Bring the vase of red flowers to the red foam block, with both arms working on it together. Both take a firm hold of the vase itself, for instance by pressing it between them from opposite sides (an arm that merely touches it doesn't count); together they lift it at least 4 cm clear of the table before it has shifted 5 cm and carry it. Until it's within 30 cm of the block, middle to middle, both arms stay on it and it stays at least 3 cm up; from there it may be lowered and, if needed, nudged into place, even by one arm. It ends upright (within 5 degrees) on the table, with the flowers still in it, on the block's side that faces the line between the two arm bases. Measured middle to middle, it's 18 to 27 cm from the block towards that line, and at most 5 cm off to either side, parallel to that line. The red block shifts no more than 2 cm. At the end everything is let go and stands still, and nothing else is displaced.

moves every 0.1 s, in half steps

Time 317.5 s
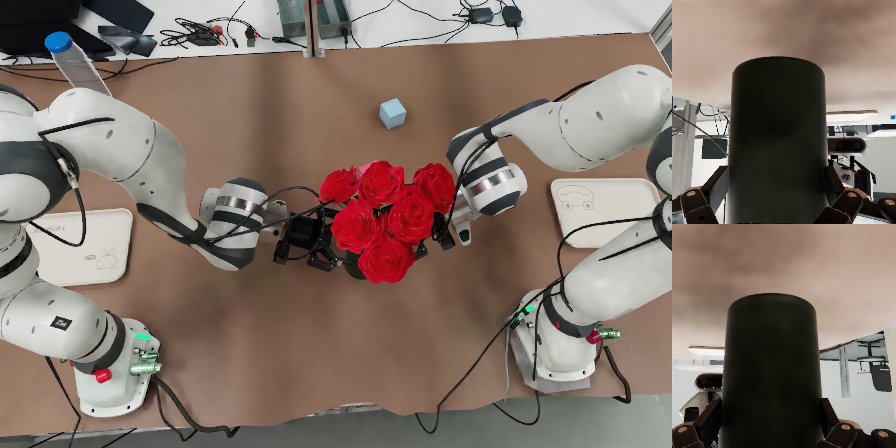C564 R522730350412535468535502406083e617600332 L515729348593534486515499599082e395609331

R548462575492496509490 L600472581495498489490
R543466572492496509490 L595476578497498491490
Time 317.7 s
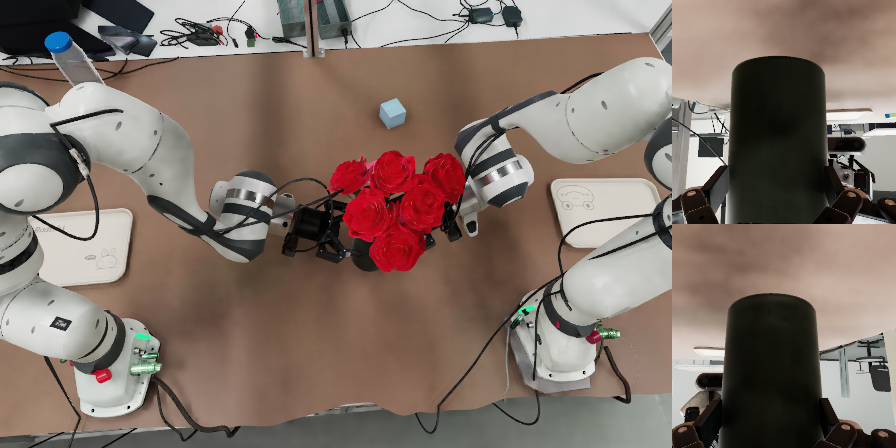C564 R527730355412535467536503407083e618600334 L520729354593533487514499599082e397612335

R536488565492496509490 L587500572496500492490
R527510557491496511490 L579522565496500492490
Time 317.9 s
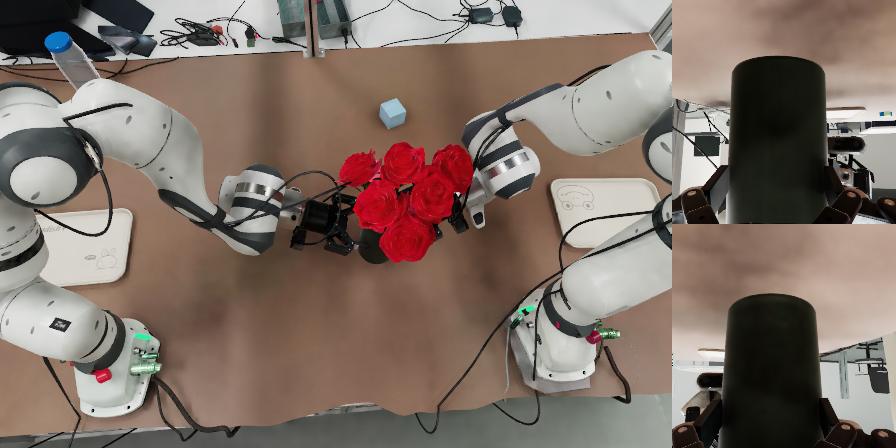C564 R531731360413536467536503407083e619600336 L524730358594533488513499599082e399615338

R511512541489496509490 L564522548494502494490
R497522527489496512490 L550532533497502493490
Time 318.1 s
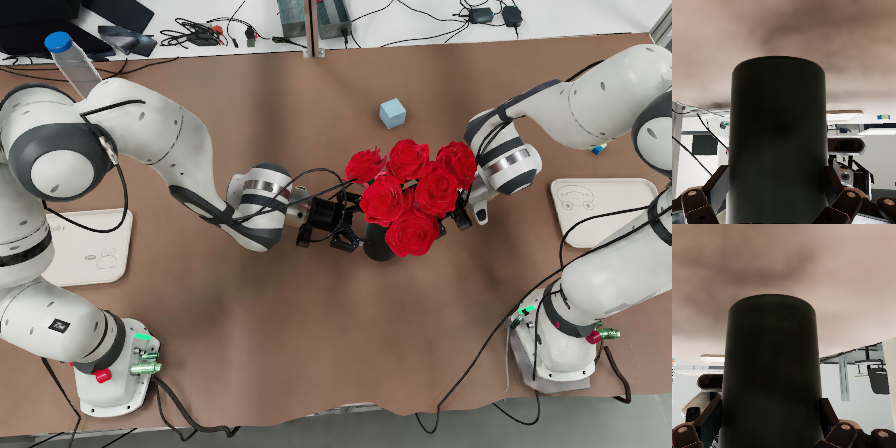C564 R534734362413537467536502407083e619601340 L526732361594532488513500599082e400618341

R486522514491496513490 L539534524499502494490
R480510508493496514490 L532520517500502493490
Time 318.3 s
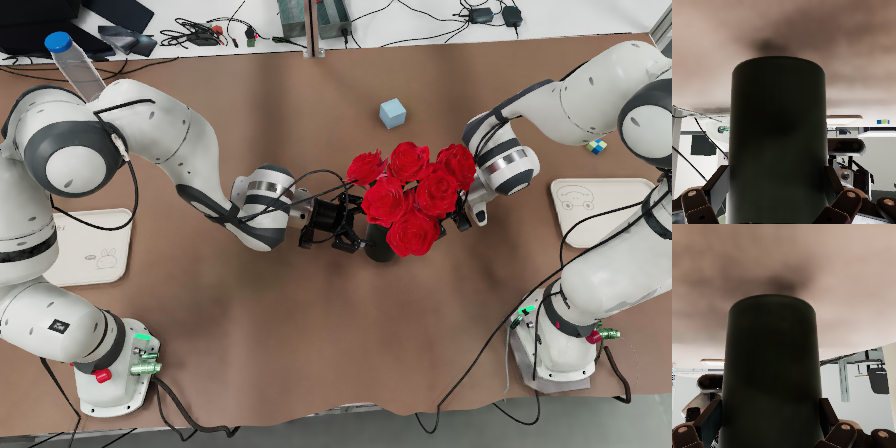C564 R535739363413537466536500407083e617604346 L527738362594532488512501599082e402622345

R477500506493496514490 L532512514502502494490
R477492506496498514490 L530504513503502492490
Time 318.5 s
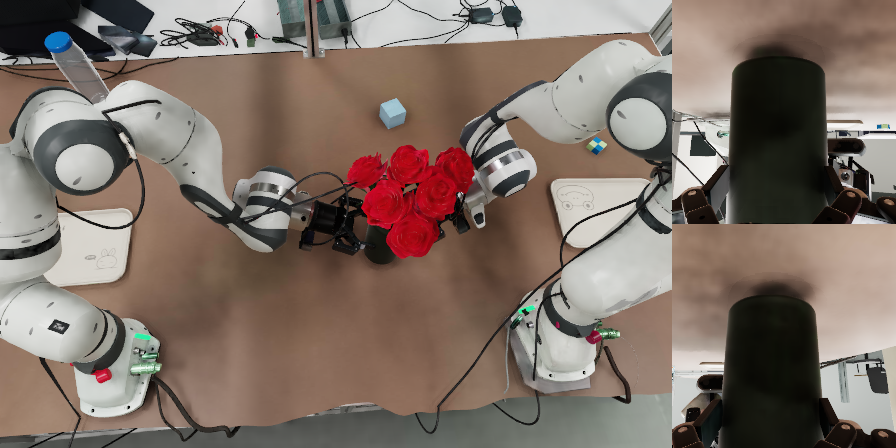C564 R535742363413536466537500407083e616606350 L527741362594533488512502599082e403624347

R478486504496498514490 L530498513503502492490
R478482504496498514490 L528494512503502492490
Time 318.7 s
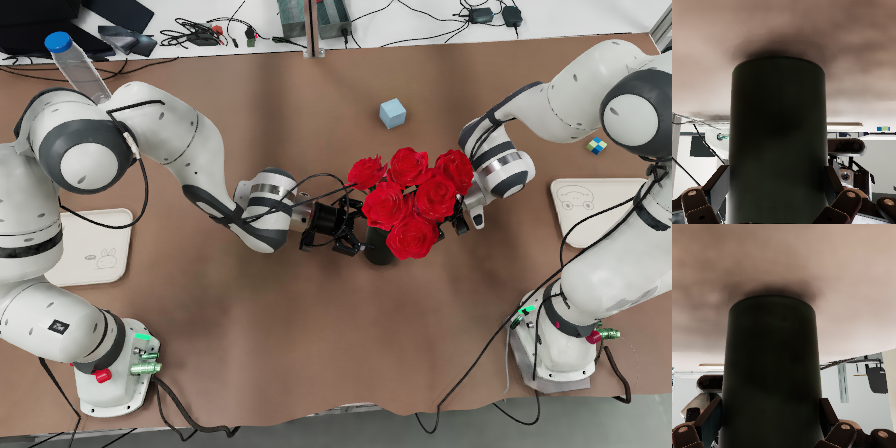C564 R535744363413536466537500407082e615607352 L527742362594533488512502599082e403625347

R479478506496498514490 L527492513503502492490
R479478506497498512490 L526490512504502493490
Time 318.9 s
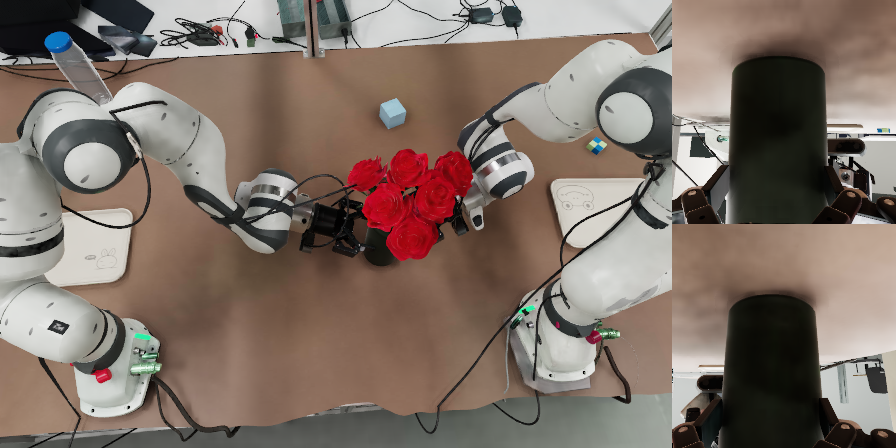C564 R535745363413536465537500407082e615608353 L527743362594533488512502599082e404626348

R481476507497498512490 L524490514504502493490
R482478505497500512490 L524490511504502493490
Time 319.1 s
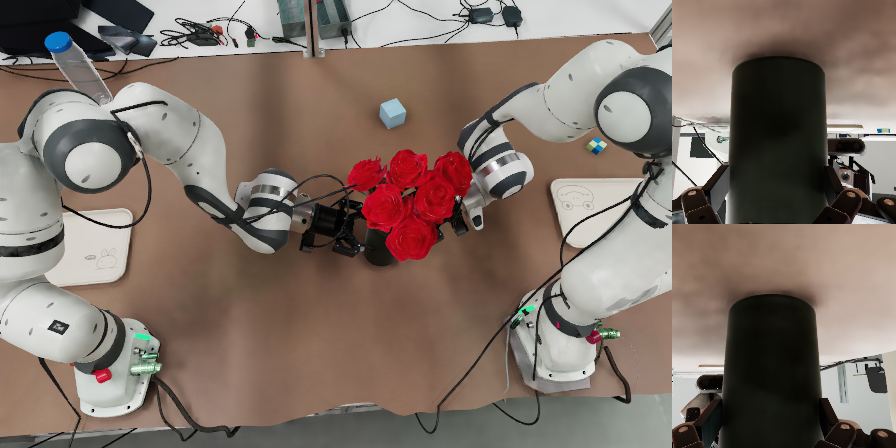C564 R535745363413536465537500407082e615608354 L527744362594533488512502599082e404626348

R482482505497500512490 L524494511503502492490
R482486505497500512490 L523498513503502492490
R482488505495500511490 L523502513502502494490
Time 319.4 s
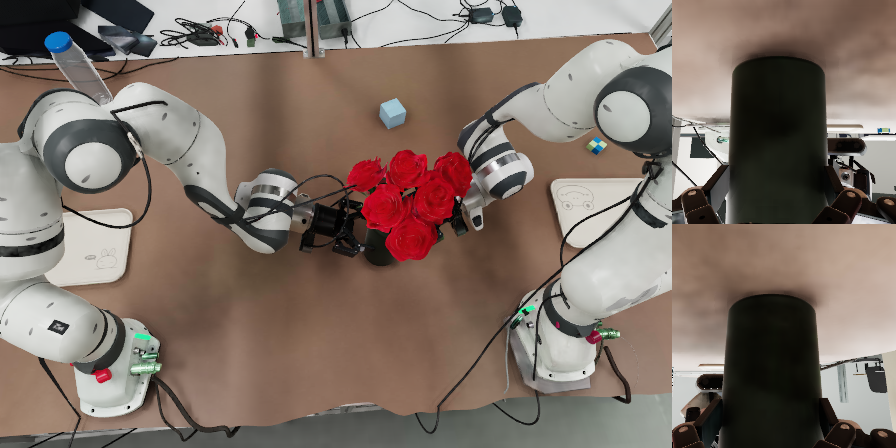C564 R535745363413535465537500407082e615608354 L527744362594533488512501599082e404626348

R482492505496500509490 L523506513502502494490
R482496505496500509490 L523508513502502494490
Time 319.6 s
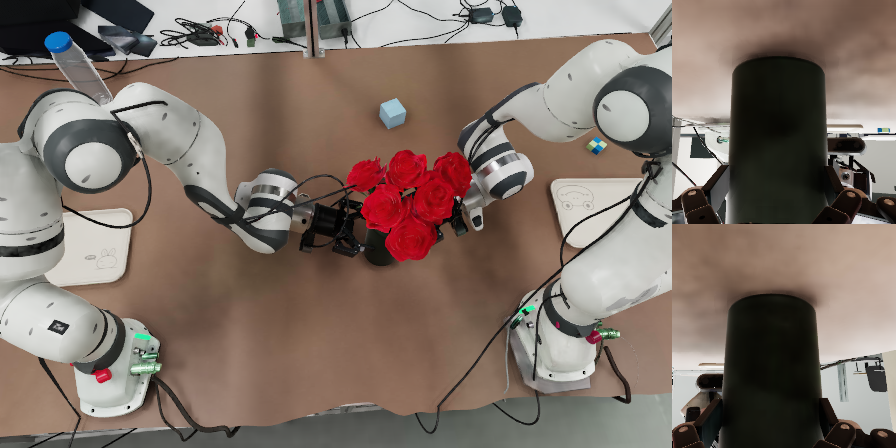C564 R535745363413535465537500407082e615608354 L527744362594533488512501599082e404626348

R482500505496500509490 L524512511502502494490
R482500505496498509490 L524510511502502494490
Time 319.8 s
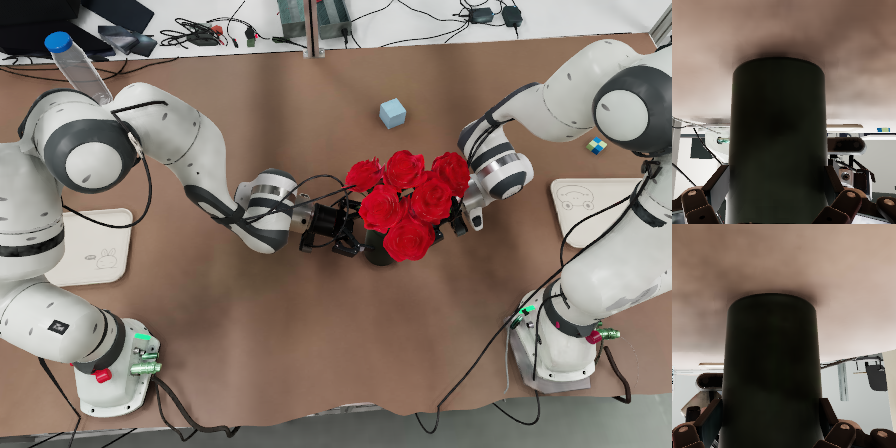C564 R535745364413535465537500407082e615608354 L527744362594533488513501599082e404626348

R485498504497498508490 L524510511502502494490
R485498504497498508490 L525508509500502493490
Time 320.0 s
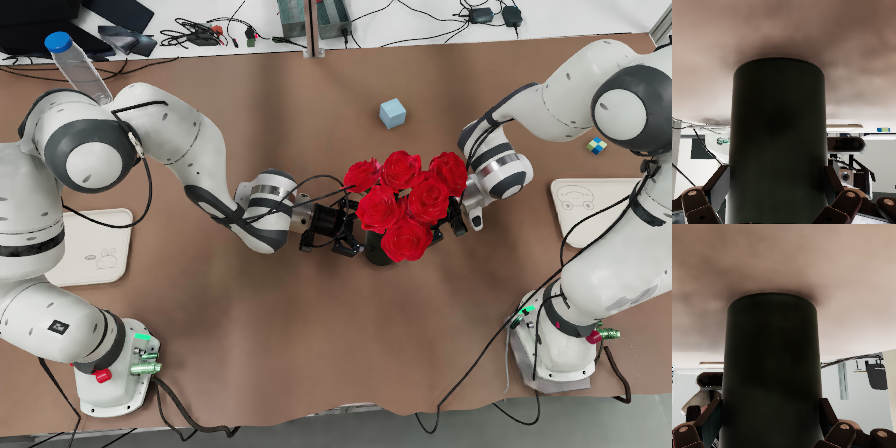C564 R535745364413534465537500407082e614609355 L527744362594533488513500599081e404626348

R485498504497498508490 L525508509500502493490
R485498504497498508490 L525508509500502493490
R485498504497498508490 L525508509499502494490
R485498504497498508490 L525508509
R485498504498498506490 L525508509
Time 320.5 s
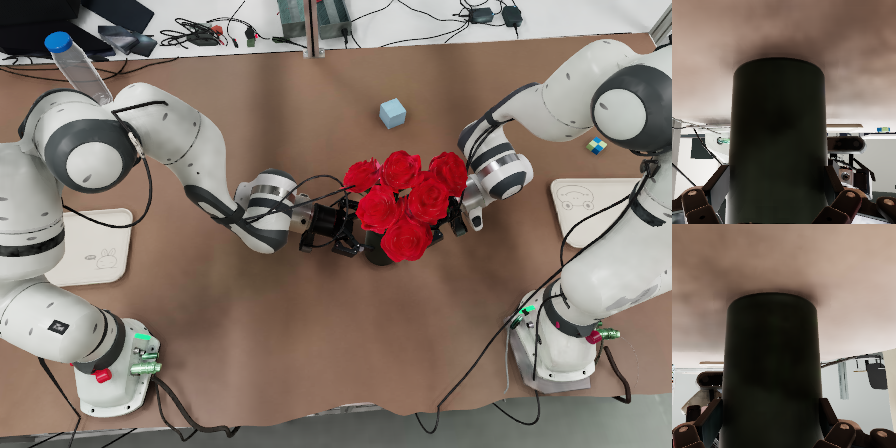C564 R535745364412534465537500407082e614609355 L527744362594533488513500599081e404626348

R491500503499498502514 L519508508501502498514
R498502503499498497507 L510508507501502503507
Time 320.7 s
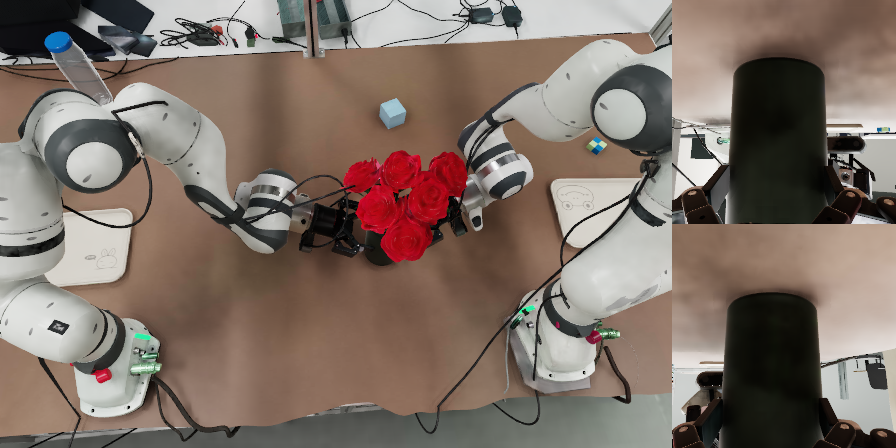C564 R535745364412534466537500407084e614609355 L527744362594533488513500599084e404626348

R510498507499498497507 L497504508501502503507
R522494510 L483500511
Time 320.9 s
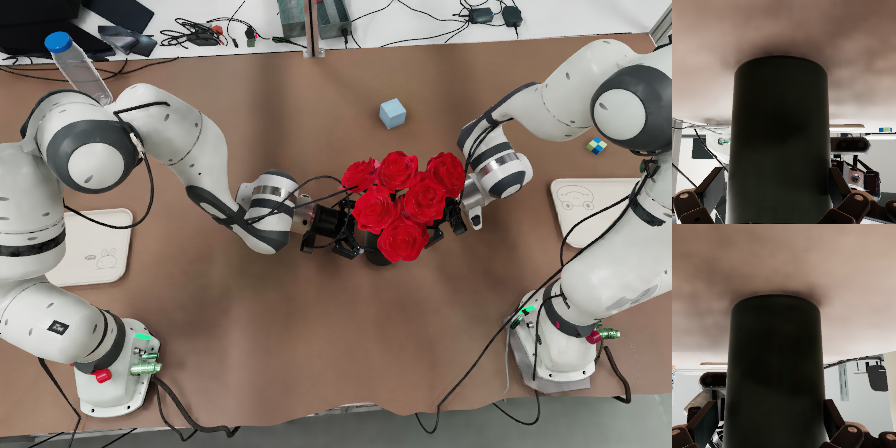C564 R535746365413535466537501407089e614609355 L528745362594533488513500599088e404627348

R549486516 L452492518
R574476525 L423484521
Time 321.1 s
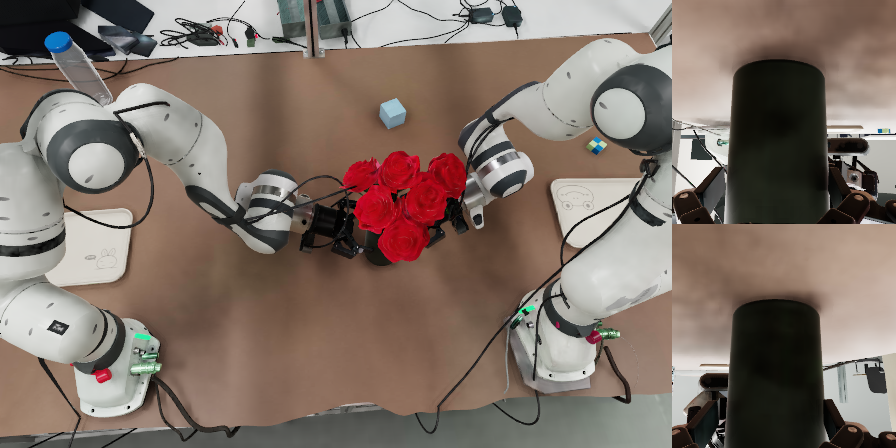C564 R536746365413535465537501407089e615609355 L527745362594533488513500599088e404627348

R572472526 L420480519
R573462524 L412468516
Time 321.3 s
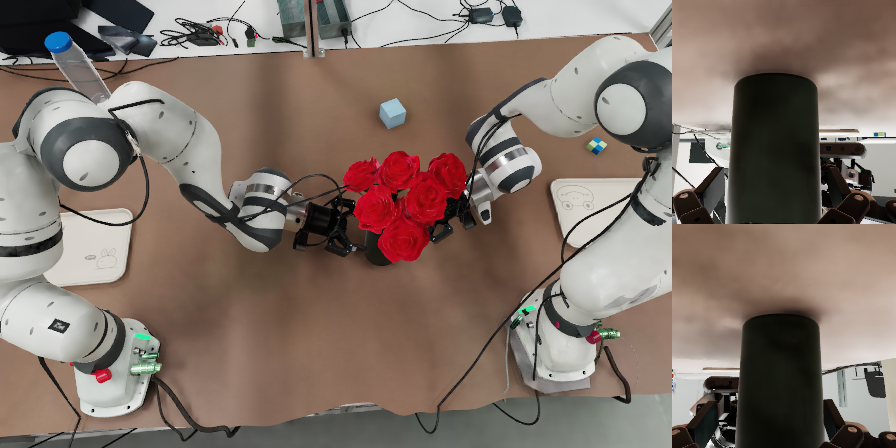C564 R542747369414537466537502407089e617609356 L522746364593535489512500599088e402625348

R567456515494500506500 L413460512
R564454509492500504500 L416458507
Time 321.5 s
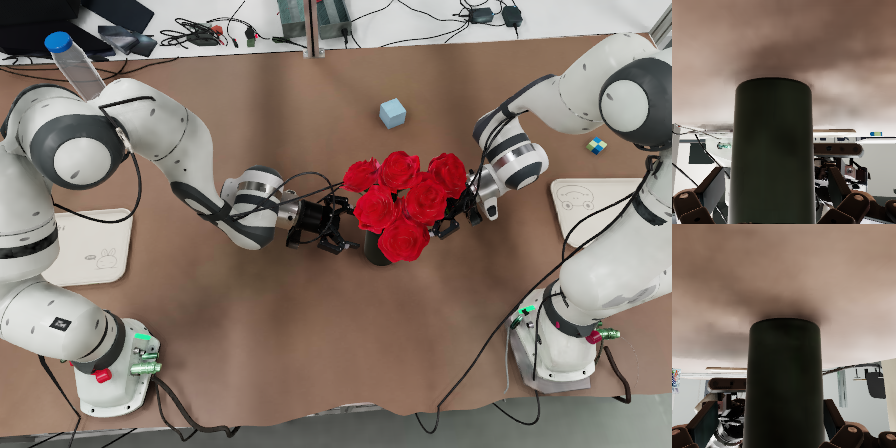C564 R546746371414537466537502407089e619608356 L517745365593535489512500599088e399623348

R558454503492500504500 L423460504
R550456497492500504500 L435464500
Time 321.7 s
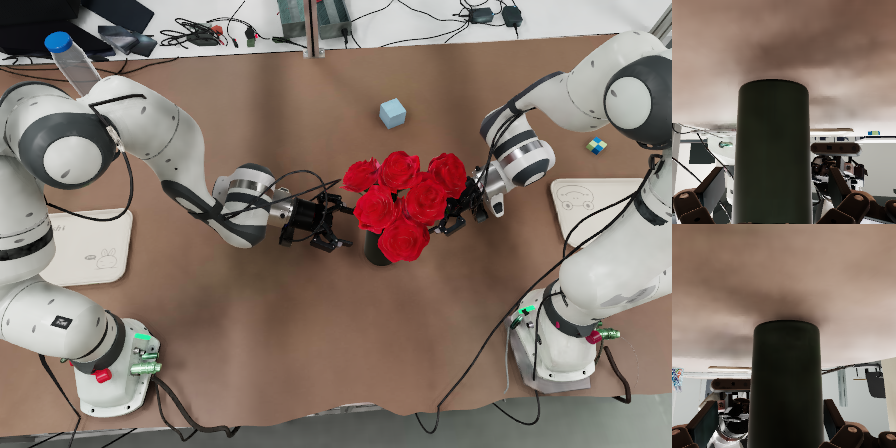C564 R550745373413537467537503407089e621608355 L513744366593535489512500599088e397621346

R542458494492498504500 L443468498
R535460490492498504500 L451470498
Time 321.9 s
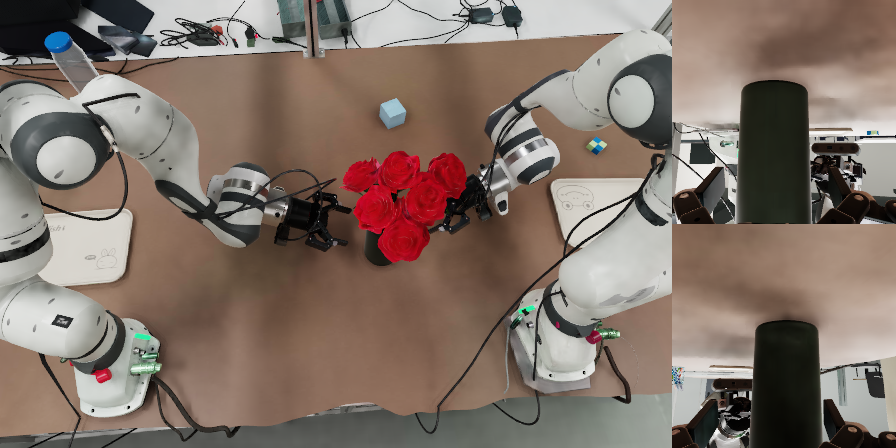C564 R552744374413537466537503407089e622607355 L511743366593535489512499599088e396619345

R533462491491498503500 L453470498498504496500
R531462489491500503500 L457472500
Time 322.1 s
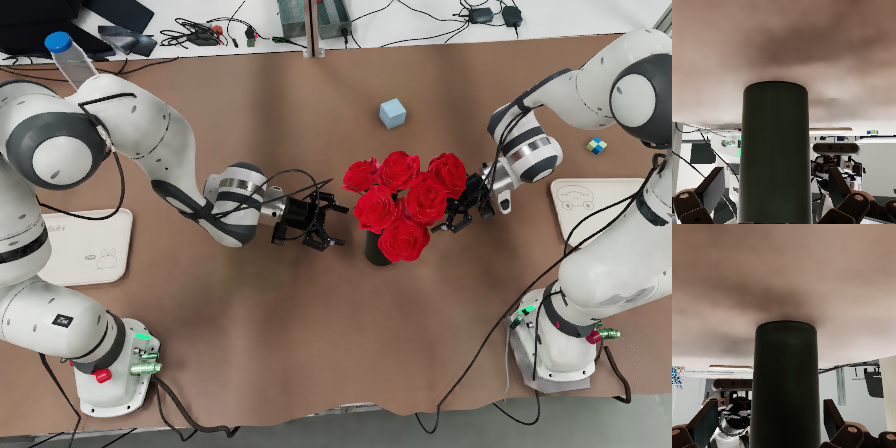C564 R554744374413537466537503407089e623607355 L509742366593535489512499599088e395618345

R531462489491500503500 L457472500
R530462491492500504500 L457472500
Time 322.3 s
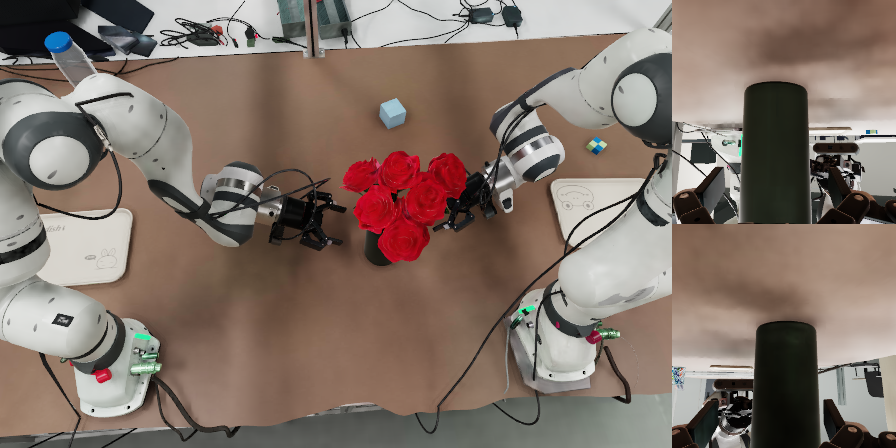C564 R555744375413537466537502407089e623607355 L507742367593535489512499599088e394618344

R527462489492500504500 L462472499
R523464487492500504500 L468474498
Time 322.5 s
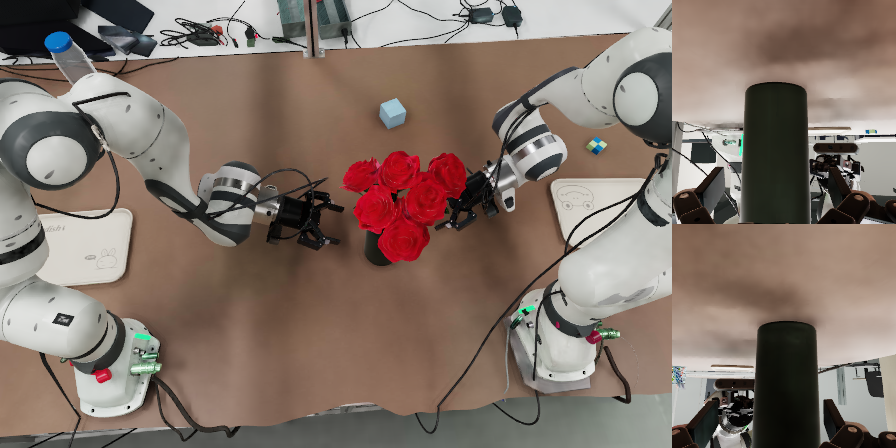C564 R556743376413537466537503407089e624607354 L506742367593535489512499599088e394617344

R518466483492500504500 L473476497
R515468481491498503500 L476476496
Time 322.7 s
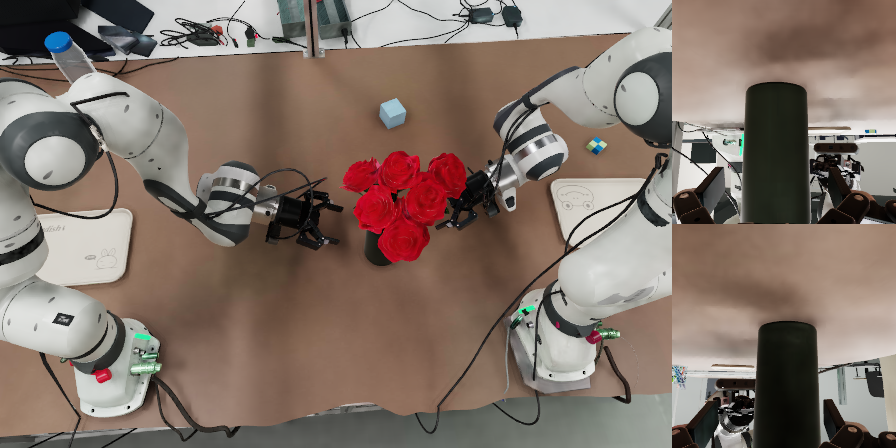C564 R556743376413537467537503407089e624607354 L506742367593535489512499599088e394617344

R513468480491498503500 L478478497
R512468482491498503500 L479478498
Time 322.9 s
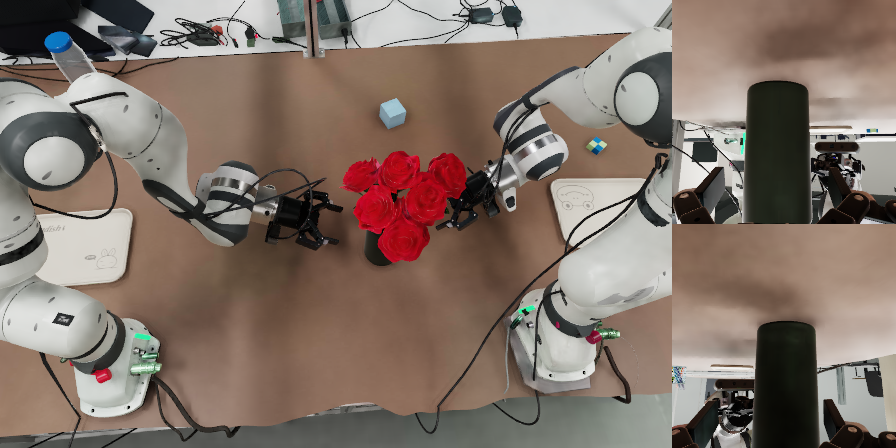C564 R557743375413536466537502407089e624607354 L505741366593535488512500599088e393616343

R514468483492500504500 L480480501
R512472486493500503500 L486486500
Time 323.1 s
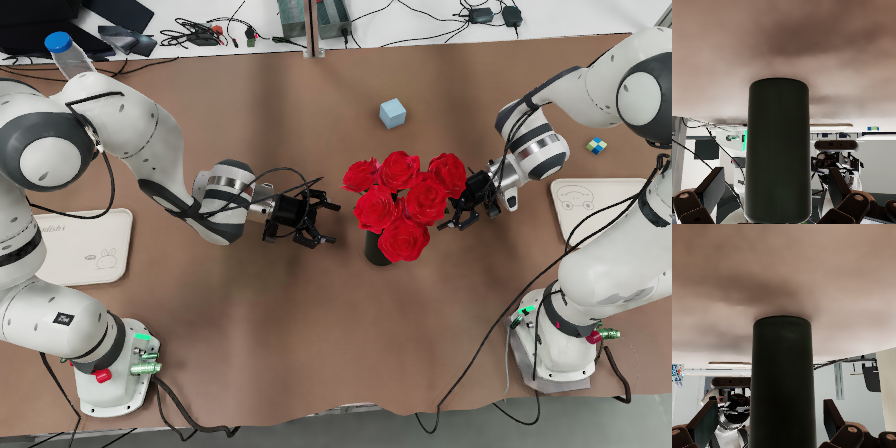C564 R557742375413535465538501407089e624606354 L504740367593534488513500599088e393615343

R511480491 L491492499
R504488493 L499498497
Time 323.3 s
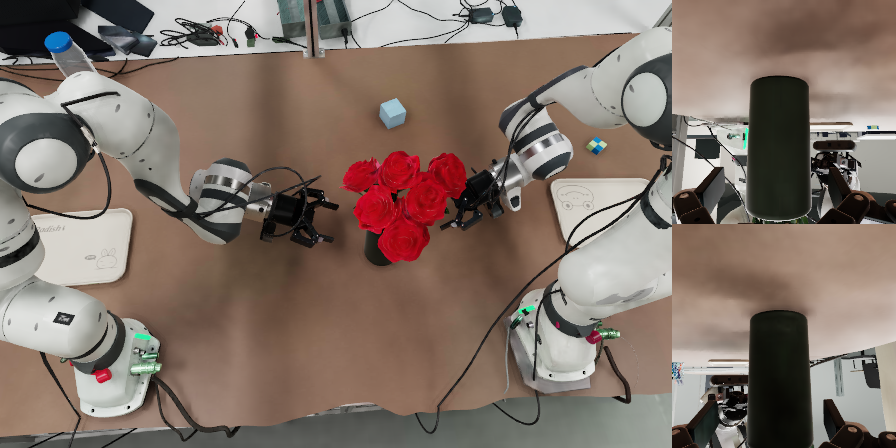C564 R558739374413534465537500407089e625605352 L502738367593534487513500599088e392614341

R501496498
L504504501
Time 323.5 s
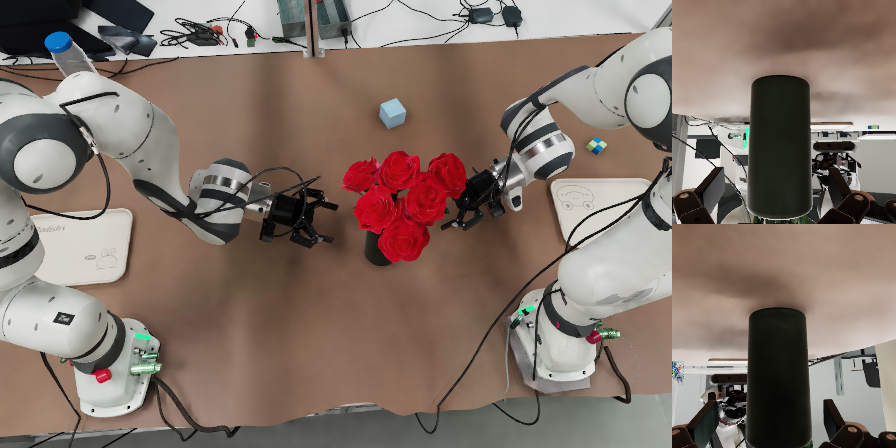C564 R558738373413534465537500407089e626605351 L502738366593534487513500599088e392614341

R497504501 L504504501
R497506501 L504504501
R497506501 L504504501
R497506501 L504504501
R497506501 L504504501
R497506501 L504504501
R497506501 L504504501
R497506501 L504504501
R497506501 L504504501
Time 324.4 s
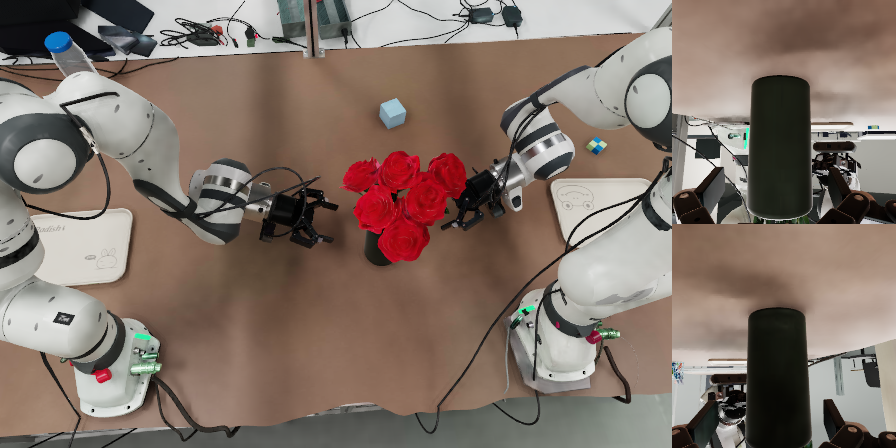C564 R558739373413534465537499407089e626605351 L502738366593534487513500599088e392614341

R498504503 L504502501
R498504503 L504502501
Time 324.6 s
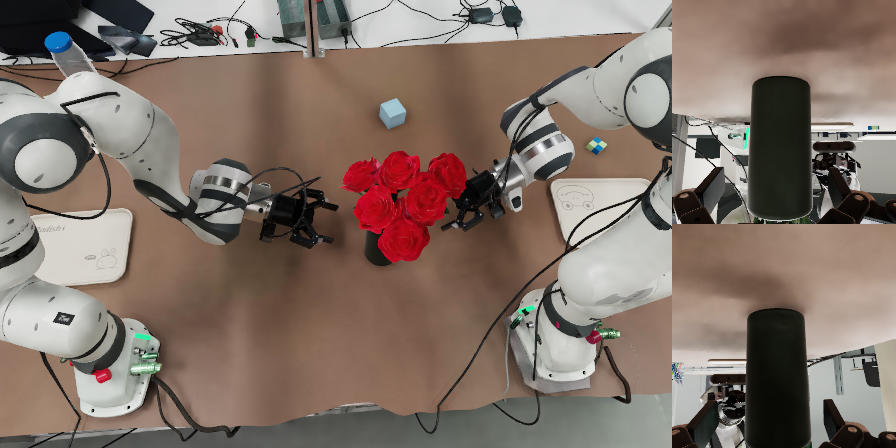C564 R558739373413534465537499407089e626605351 L502739366593534487513501599088e392614341

R497502505 L503500502
R498502503
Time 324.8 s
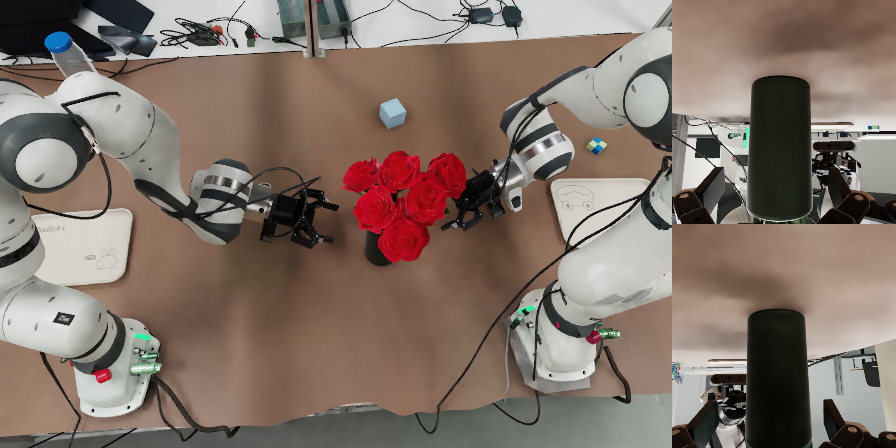C564 R558739373413534465537499407089e625605352 L503739366593534487513501599088e392614341

hold
hold
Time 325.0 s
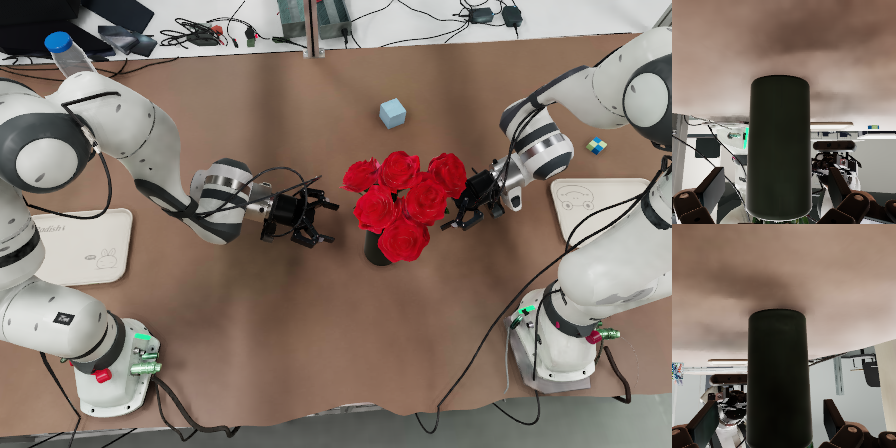C564 R558739373413534464537499407089e625605352 L503739366593533487513501599088e392614342

hold
hold
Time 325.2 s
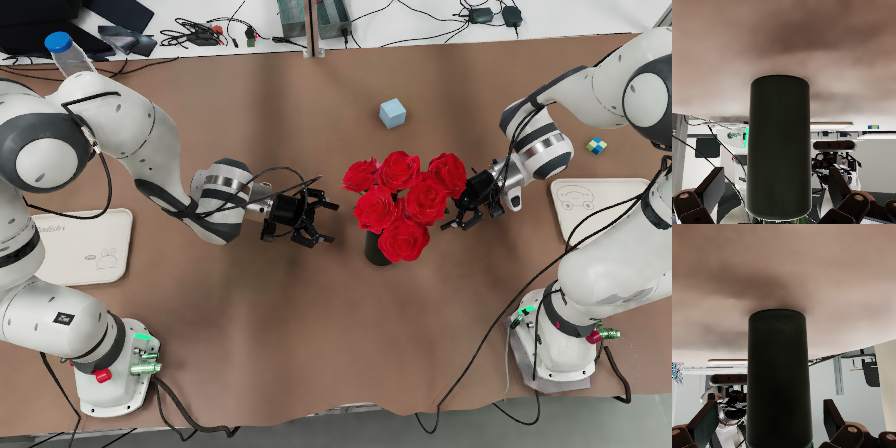C564 R558739373413534464538499407089e625605352 L503739366593533487513501599088e392614342

hold
hold
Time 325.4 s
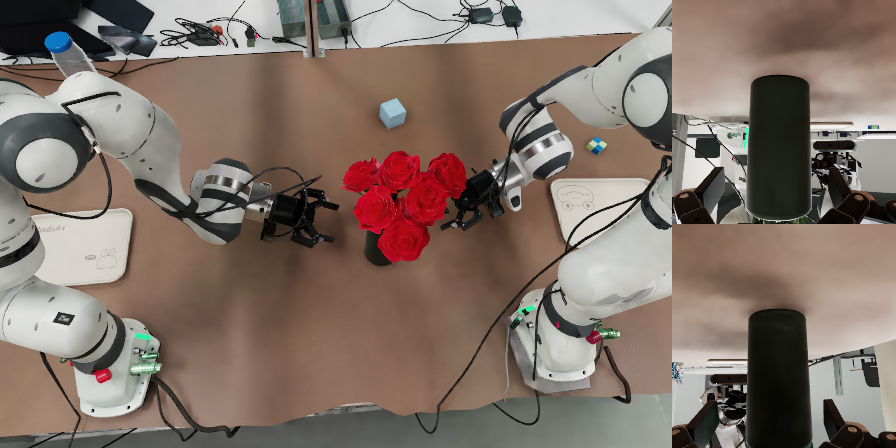C564 R558739373413534464538499407089e625605352 L503739366593533487513501599088e392614342

hold
hold
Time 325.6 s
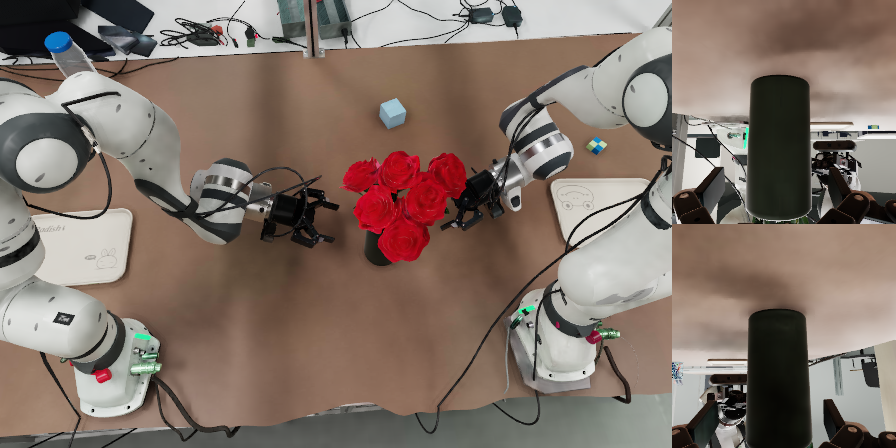C564 R558739373413534464538499407089e625605352 L503739366593533487513501599088e392614342

hold
hold
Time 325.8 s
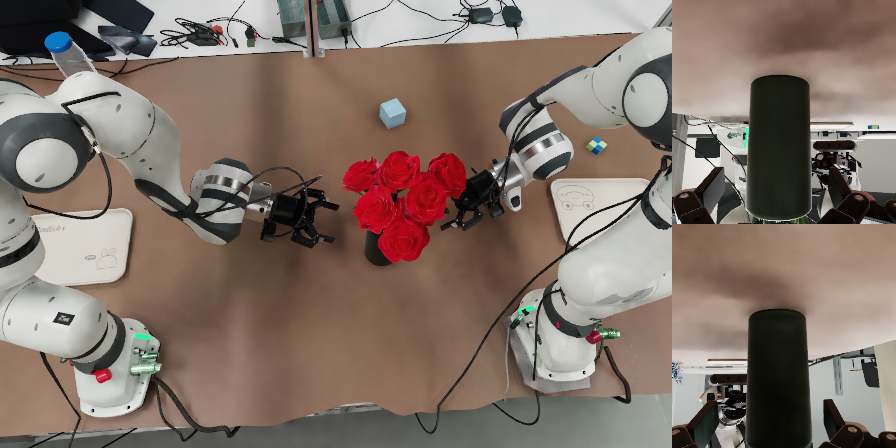C564 R558739373413534464538499407089e625605352 L503739366593533487513500599088e392614342

hold
hold
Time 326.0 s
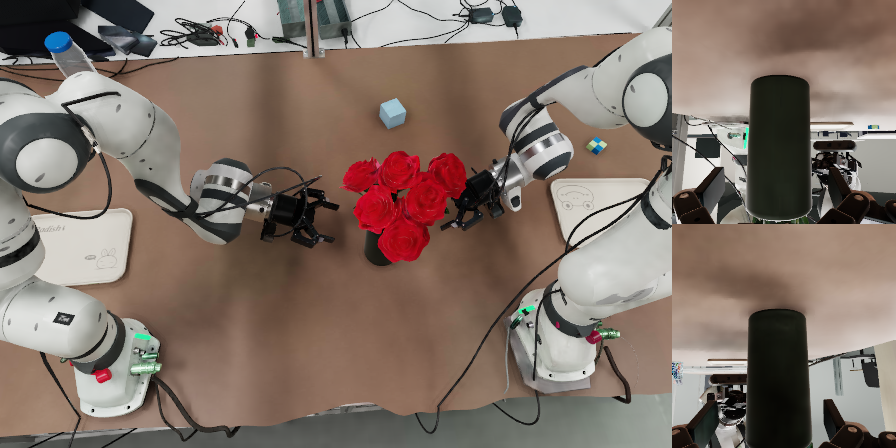C564 R558739373413534464538499407089e625605352 L503739366593533487513500599088e392614342

done
